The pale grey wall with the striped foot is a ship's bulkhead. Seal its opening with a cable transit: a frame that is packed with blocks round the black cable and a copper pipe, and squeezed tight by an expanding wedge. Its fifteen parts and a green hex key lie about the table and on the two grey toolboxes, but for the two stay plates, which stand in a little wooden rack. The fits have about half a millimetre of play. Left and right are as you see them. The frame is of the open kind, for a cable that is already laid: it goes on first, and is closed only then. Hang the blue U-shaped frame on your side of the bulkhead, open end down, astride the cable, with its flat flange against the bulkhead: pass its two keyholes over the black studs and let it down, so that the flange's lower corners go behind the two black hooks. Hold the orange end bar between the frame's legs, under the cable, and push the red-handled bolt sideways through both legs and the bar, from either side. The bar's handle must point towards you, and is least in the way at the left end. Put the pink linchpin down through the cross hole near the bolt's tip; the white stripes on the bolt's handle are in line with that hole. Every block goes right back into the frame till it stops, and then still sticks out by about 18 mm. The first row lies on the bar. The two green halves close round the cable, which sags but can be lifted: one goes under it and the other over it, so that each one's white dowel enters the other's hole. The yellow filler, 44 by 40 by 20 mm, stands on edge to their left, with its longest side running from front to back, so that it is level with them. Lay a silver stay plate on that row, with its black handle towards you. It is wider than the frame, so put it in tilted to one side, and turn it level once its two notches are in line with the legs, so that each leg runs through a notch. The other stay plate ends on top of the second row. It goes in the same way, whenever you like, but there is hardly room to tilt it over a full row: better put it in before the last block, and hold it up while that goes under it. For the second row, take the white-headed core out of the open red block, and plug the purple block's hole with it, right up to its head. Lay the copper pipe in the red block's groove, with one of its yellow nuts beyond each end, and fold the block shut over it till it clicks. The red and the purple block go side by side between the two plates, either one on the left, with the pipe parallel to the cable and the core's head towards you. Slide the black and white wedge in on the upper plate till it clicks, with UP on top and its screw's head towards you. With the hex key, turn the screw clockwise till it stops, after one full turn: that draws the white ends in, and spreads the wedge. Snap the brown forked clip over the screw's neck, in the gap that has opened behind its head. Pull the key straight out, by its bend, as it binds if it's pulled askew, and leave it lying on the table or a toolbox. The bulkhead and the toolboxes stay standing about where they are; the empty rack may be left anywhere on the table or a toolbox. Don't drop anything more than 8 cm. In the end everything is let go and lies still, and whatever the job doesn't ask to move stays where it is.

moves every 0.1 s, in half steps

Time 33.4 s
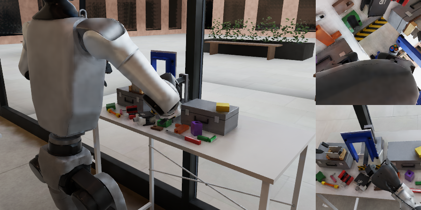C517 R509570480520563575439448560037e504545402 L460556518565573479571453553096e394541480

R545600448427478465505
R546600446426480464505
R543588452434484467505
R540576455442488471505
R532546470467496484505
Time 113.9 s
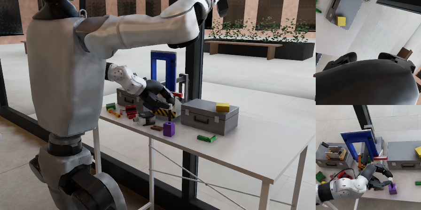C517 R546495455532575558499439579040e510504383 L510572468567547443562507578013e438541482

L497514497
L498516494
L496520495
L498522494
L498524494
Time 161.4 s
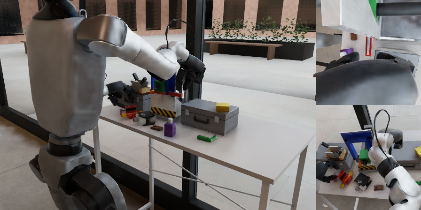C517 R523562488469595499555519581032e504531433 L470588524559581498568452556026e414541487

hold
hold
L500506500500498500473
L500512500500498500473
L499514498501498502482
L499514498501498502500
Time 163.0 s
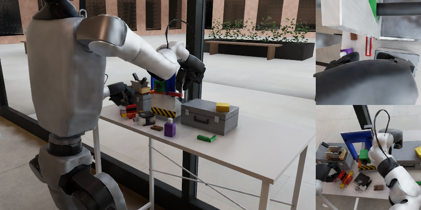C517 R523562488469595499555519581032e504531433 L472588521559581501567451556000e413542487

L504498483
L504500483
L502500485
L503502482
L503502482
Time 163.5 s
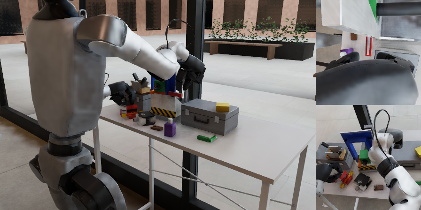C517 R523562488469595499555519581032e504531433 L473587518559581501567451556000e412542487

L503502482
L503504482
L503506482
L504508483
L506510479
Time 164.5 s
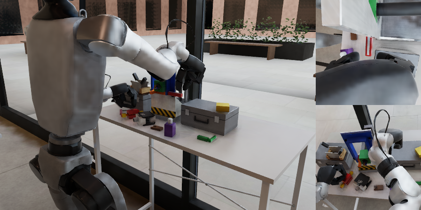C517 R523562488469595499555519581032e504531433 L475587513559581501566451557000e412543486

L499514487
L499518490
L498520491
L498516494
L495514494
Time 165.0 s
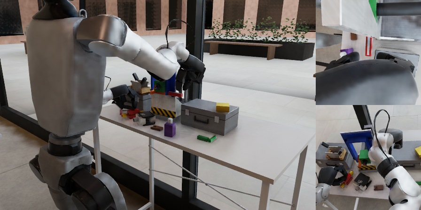C517 R523562488469595499555519581032e504531433 L476588512560580501565450557000e413544485

L495512494
L493512492
L493512492
L493512492
L495512491
L495512494
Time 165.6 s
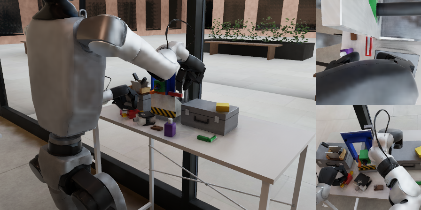C517 R523562488469595499555519581032e504531433 L476589512560580501566450556000e413544485

L495510494
L495510494
L496508495
L496508495
L496492495498498501514
L496476495498498501513
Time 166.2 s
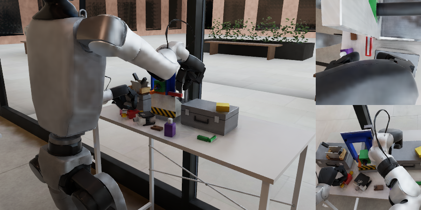C517 R523562488469595499555519581032e504531433 L475588512559581501567451556001e413543486

L490472504500512516512
L486470515505524527509
L480480526511538540507
L474490525514544546506
L467504529515546551505
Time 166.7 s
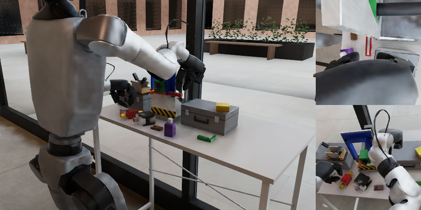C517 R523562488469595499555519581031e504531433 L469586516532594495588472538007e410535491

L458512534516544555505
L464514532515538548505
L467512529513532542500
L482504519508518522500
L495498512504508507500
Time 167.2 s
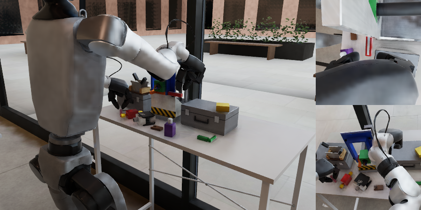C517 R523562488469595499555519581031e504531433 L462591520500600498599500513008e414531494

L507490508
L508488509
L509486508503500495500
L511486509503500495500
L509488508
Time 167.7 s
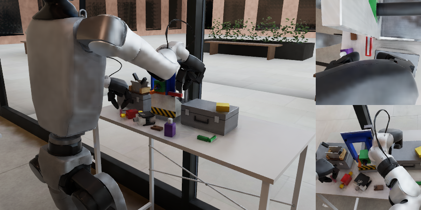C517 R523562488469595499555519581031e504531433 L461590520500600499599500513008e414530494

L508492503
L506494500
L503496503
hold
hold
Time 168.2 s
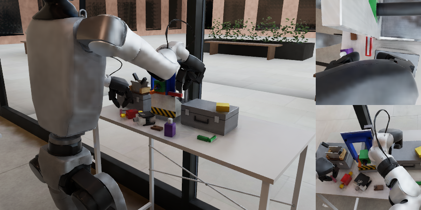C517 R523562488469595499555519581031e504531433 L463589521502600499599498513008e414530494

hold
hold
L500506500500500500519
L500512500500500500519
L499518498500500500516
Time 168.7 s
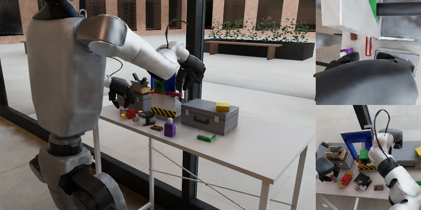C517 R523562488469595499555519581031e504531433 L463590521503600499599497513017e415531494

L496522498498498501511
L493520498498500501508
L492522497498500504506
L492522497498500504505
L493524495498500504505
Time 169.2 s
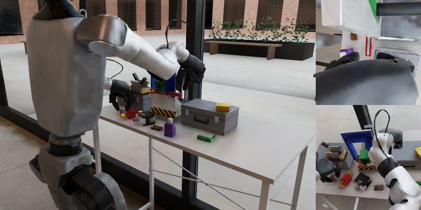C517 R523562488469595499555519581031e504531433 L464593521503600499599497513022e417533493

L492526497500500503505
L489522496500500503505
L489516496
L490510498
L492510497
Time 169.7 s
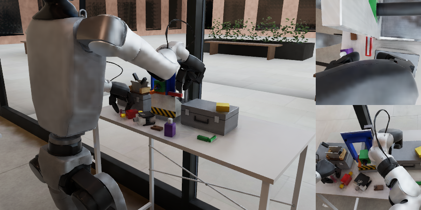C517 R523562488469595499555519581031e504531433 L464595521503600500599497514023e418534493

L493510495
L493508495
L495506494
L496504495
hold
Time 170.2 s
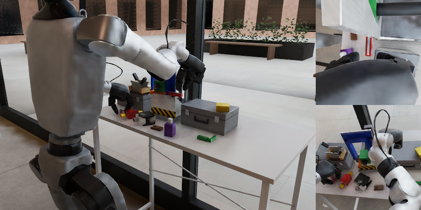C517 R523562488469595499555519581031e504531433 L463596521502600499599498514023e418535492

hold
hold
L500502500498500501476
L500504500500500500476
L500504500500500500484
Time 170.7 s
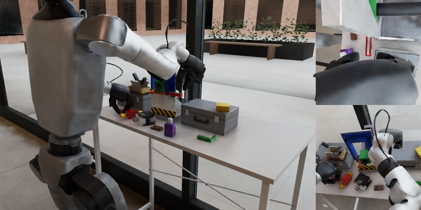C517 R523562488469595499555519581031e504531433 L463596520502600499599498513009e418535492

L500502503500500500495
L500502503500500500495
L498502501500500500495
hold
hold
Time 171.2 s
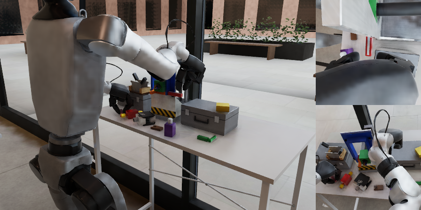C517 R523562488469595499555519581031e504531433 L463596521503600499599498513009e419535492

L497484497498498501495
L495468494497496500495
L504460489480480486495
L518464484464464471495
L524464487453450461495
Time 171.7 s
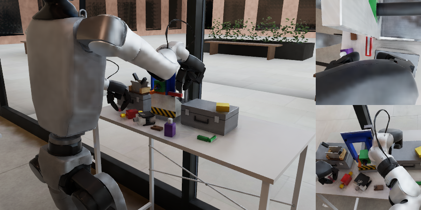C517 R523562488469595499555519581031e504531433 L461592519508599487596495527009e413533493

L524460495450444458495
L527456498446442457495
L527456498446442457495
L527456498446444457495
L527454498446444457495
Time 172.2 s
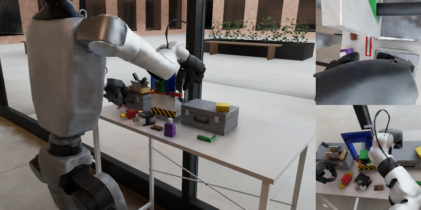C517 R523562488469595499555519581031e504531433 L464586518541584464576491564009e408534491

L528454499446444457495
L528454499445444455495
L530454501446444457495
L528454499446444457495
L528452499445444458495
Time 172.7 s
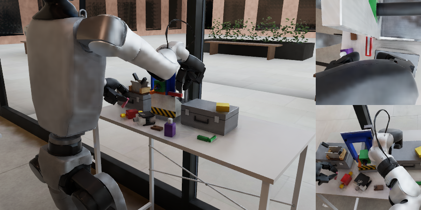C517 R523562488469595499555519581031e504531433 L469580517580548463537509592009e405538488

L527454498445446458495
L528452499445446458495
L526454499445446458495
L526452499445446458495
L523452499445446458495
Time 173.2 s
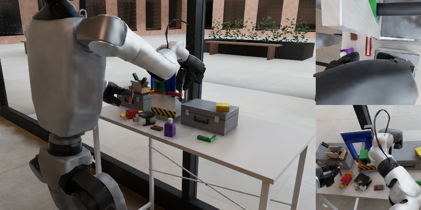C517 R523562488469595499555519581031e504531433 L474573515599512488505543590009e405544483

L523452499445448458495e509522479
L521452500443448459495e513524478
L521454500443448459495
L520456499440446459495
L517456501442446461495
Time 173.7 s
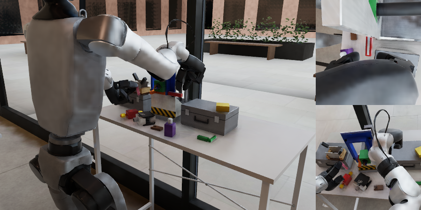C517 R523562488469595499555519581031e504531433 L479567514595489529490578562009e410550476

L515458502442448461495
L514462501443448462495
L514466501442448463495e566526448
L516468500443450462495e575518446
L515470502444450464495
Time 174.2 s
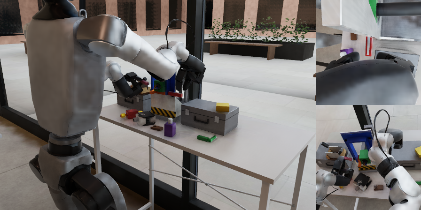C517 R523562488469595499555519581031e504531433 L483561513572489568499599517009e422556467

Re498500501 L505478506467466478495e543500479
L510488499480480486495
Re498500501 L507492496492492494495e511498498
Re498500501 L512490492495498494495e507498502
L516492491493494492495
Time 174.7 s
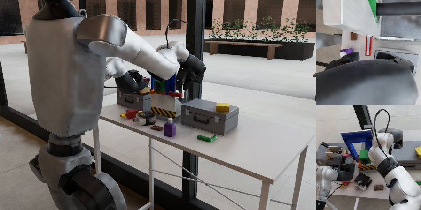C517 R523562488469595499555519581031e504531433 L483561515560495580505600503009e428555464

L518492490493496492495
L515492490496498493495
L509490492
L508490493
L508490493
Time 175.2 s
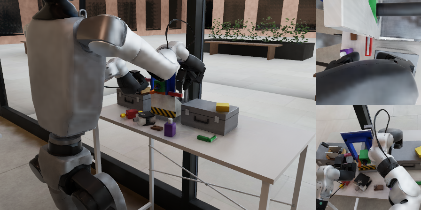C517 R523562488469595499555519581031e504531433 L485561514558496581506600501008e429555464

L508490493
L506490495
L505492496
L503494497
L502496499
hold
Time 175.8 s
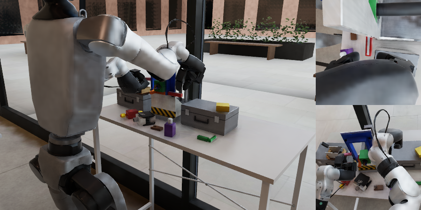C517 R523562488469595499555519581031e504532433 L485560514558494581508600502008e429555464

hold
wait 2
R497512500 L503508497501500507495
R497512500e497506500 L503508497501500507495e500498506
R497514500 L503516495501500513495
R500506500e499504498 L500514497499500508495e497500505
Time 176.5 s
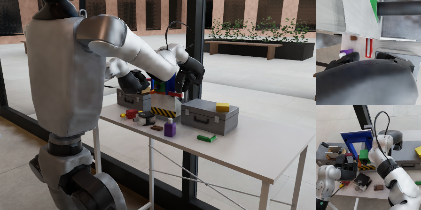C517 R522564488468595499555520581031e503532433 L486560513559495581505600502008e429555464

R498512501 L500516497499500511495
R498508501 L500510497499500508495
R498510501 L497510500500498506495
R500512500 L496506501
R497514500 L498506501
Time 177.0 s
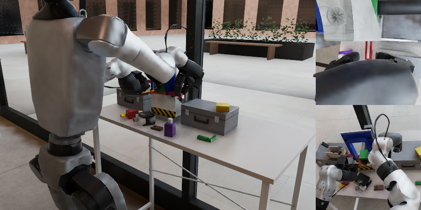C517 R522567488468595499555520581031e503534433 L486561512559498581501600502008e429555465

R497516500 L498506501
R497510500 L497506503
R498506501 L498504501
hold
hold
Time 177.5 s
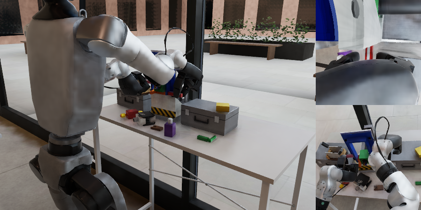C517 R521569488468595499555520581031e502535432 L486562513559498581501600502008e430555465

hold
hold
R501498502502498499470 L497504500
R500498503503498497470 L497508500
R500498503502498499479 L497508500
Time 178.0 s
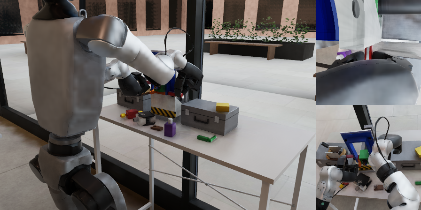C517 R521569488469595499555519581013e502535432 L486563513559498581500600502008e429555464

R500498503502500499490 L500504500
R501498502502500499490
R501498502502500499490
R500498503
hold
L502502499
Re500500500 Le498500501
L503504500
Re500500500 L502502499e498500501
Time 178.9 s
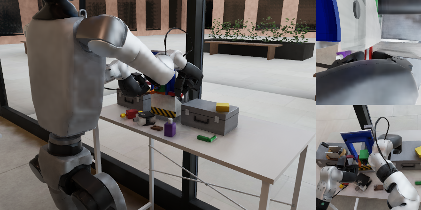C517 R521569488469595500555518581013e502535432 L486563513559498581500600502008e429555465

L501502502503498500495
L501498502505498503495
L501500502505498503495
L503498500507500505495
L503504500
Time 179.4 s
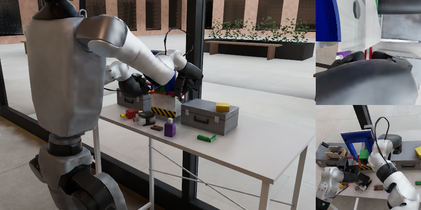C517 R521569488469595500555518581013e502535432 L486564513558498581498600504008e429555465

Re502500499 Le500500503
L503506500500500500495
L502508499
L501512502
L501514502
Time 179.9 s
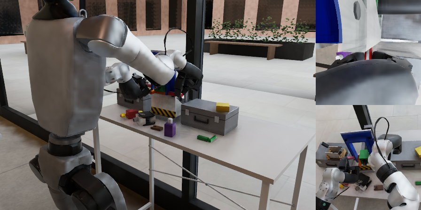C517 R521569488470595500555518581013e502535432 L486566513558498581497600505008e429555465

L501514502
L500500500
L500500500
hold
hold
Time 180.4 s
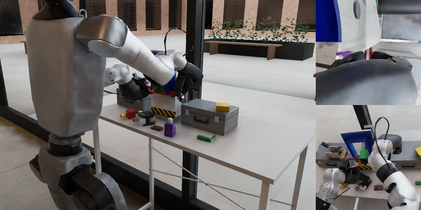C517 R521569488470595500555518581013e502535432 L486567513558498581497600505008e429555465

hold
R500500500500498500540 L500500500500500500536
R500500500500498500540 L500500500500500500536
R499500498498500501540 L500500500500500500528
R500504494497502503532 L500500500500500500518
R502506493497502503524 L500500500500500500512
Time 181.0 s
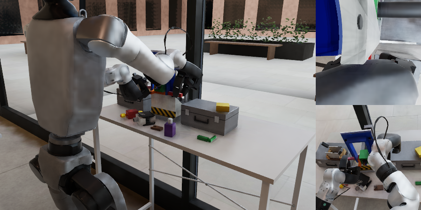C517 R521568489470595500554517582043e502535432 L486567513559497581497600505030e429555465

R500506494498502501517 L500500500500500500509
R502504496498502501512 L500500500500500500507
R502504496498502501509 L500500500500500500506
R500502497498500501507 L500500500500500500505
R502502499500500500506 L500500500500500500505
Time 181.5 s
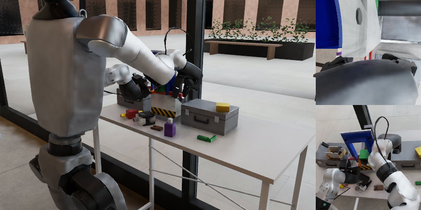C517 R521568488469595500554518582054e502535432 L486567513559497581497600505034e429555465

R502502499500500500505 L500500500500500500505
R500502500500500500505 L500500500500500500505
R506484500500500500505 L488502492500500500505
R511466501500500500505 L476502484
R524462495508518501505 L467498478510508502500
R532466491520536501505 L469494479521518503500
R548480479531558502505 L474490483539534506500e443508489
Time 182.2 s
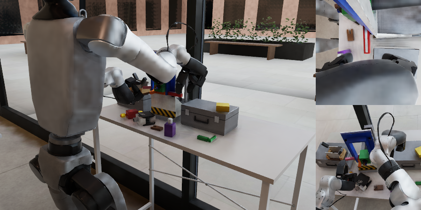C517 R525564487468594509565515575055e503534431 L480569509564494577496599511035e421557462

R564490470534570499505 L483486486550546509500e439502500
R576498463537576500505 L484486490557552511500
R578500461538576498505 L481486493559552513500
R581506456537576497505 L480490489556554512500
R580510452536578498505 L481490487555554511500
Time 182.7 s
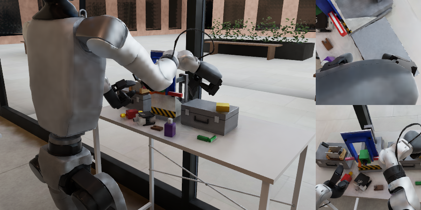C517 R541565479485586548595499531055e501539430 L475567508589477540500586551035e407554467

R577516449537578500505 L478490490555554511500
R575520446537576500505 L476492491553552512500
R566522451531566499505 L473496494553552515500
R555522457527556500505 L472496495553552515500
R531512478516532500505 L472494498556552515500
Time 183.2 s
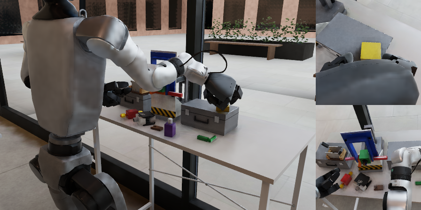C517 R555570468514572568598500480055e497540432 L471565505597479490521561577035e397546475

R513502494507512499505 L472490501556552515500
R502494506500500497505 L470490502556552515500
R501492510499496496505 L470490502556550515500
R502492509499496493505 L474490507550544512500
R499492508500496494505 L478488508543536510500
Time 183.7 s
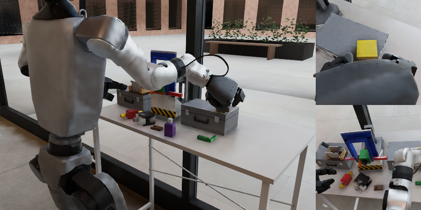C517 R556570468517571568597500476055e497540433 L466564503586499448549535580035e393538482

R500492506499496496505 L486490512528520505500
R498496504499498498505 L491492514515506502500
R498500501499498498505 L496492517507498499500
R500500500500500500505 L496490517507496499500
R500498500500500500505 L497490518507496499500
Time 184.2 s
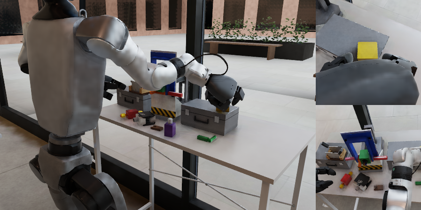C517 R555570468517571568597499477055e497540433 L464564502581505442554530579035e393537483

R500498500500500500505 L497490518507496499500
L498490515504496499500
L499494511
L500496506
hold
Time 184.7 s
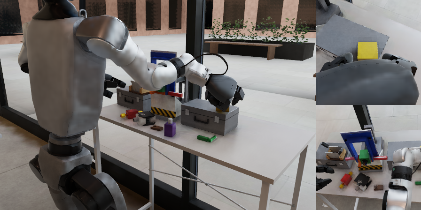C517 R555570468517571568597499477055e497540433 L464563504582506444553528580035e393536483

hold
hold
R503504503
R504510507
R505516509
R501520510
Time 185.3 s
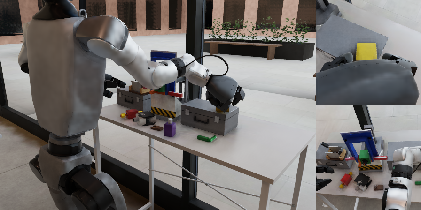C517 R556570469517571568597498477056e498539433 L464563504582506444553528580035e393536483

R499518508
R499516508
R501518510
R501518510
R499520508
